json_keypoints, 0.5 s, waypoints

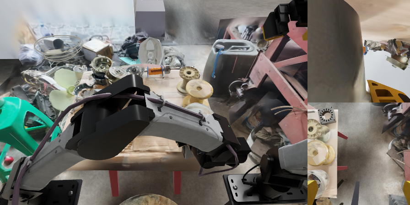R 275 -351 321, 48 1 -88, 1 -100 -1, 94. L 198 -96 69, 89 19 -41, -26 96 -11, 11. Camera -150 11 551, 67 -3 -75, -4 -100 1
{"right": {"points": [217.6, -352.2, 425.8, 275.0, -293.9, 321.2, 275.6, -407.8, 320.0]}, "left": {"points": [91.1, -119.3, 118.8, 193.8, -81.0, 67.4, 201.9, -110.7, 70.9]}}

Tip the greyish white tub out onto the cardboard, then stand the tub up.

{"right": {"points": [217.6, -352.2, 425.9, 275.1, -293.8, 321.3, 275.7, -407.8, 320.2]}, "left": {"points": [91.8, -118.7, 140.5, 195.1, -85.0, 88.7, 200.4, -104.2, 90.6]}}
